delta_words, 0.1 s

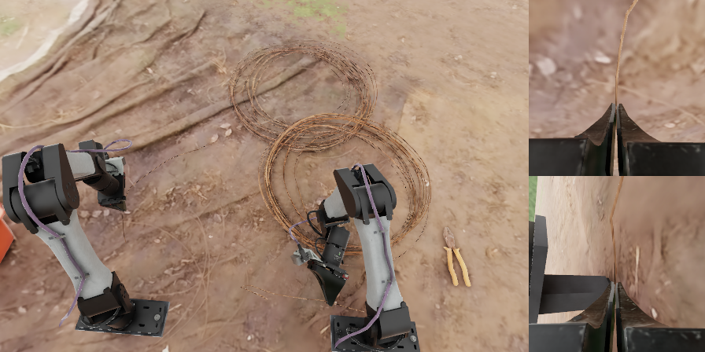R 204 895 178, -38 28 -88, -32 85 41, 1. L -433 887 457, 3 98 21, 99 -6 14, 2. Camera 1157, 2 84 55, 100 -3 0

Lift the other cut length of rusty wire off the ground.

R right 0 close 1 L right 8 up 63 away 16 tipaway 1 cw 10 tipleft 1 close 2
